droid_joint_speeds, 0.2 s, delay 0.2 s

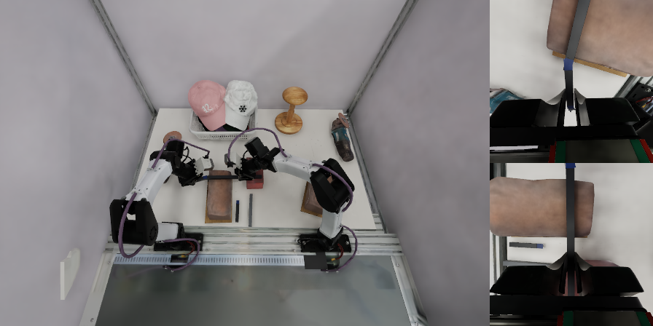R joints 43 106 73 -22 -33 -39, 269 53 83, -3 72 -69, 100 5 1, 14. L joints -4 76 54 -55 22 64, 242 258 98, 18 -39 -90, -94 -35 -4, 14. Camera -178 15 964, 51 2 -86, 1 -100 -1

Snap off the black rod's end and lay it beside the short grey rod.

[0.00, 0.00, 0.00, 0.00, 0.00, 0.01, 1.00, 0.09, 0.35, 0.30, -0.33, 0.14, 0.83, 1.00]
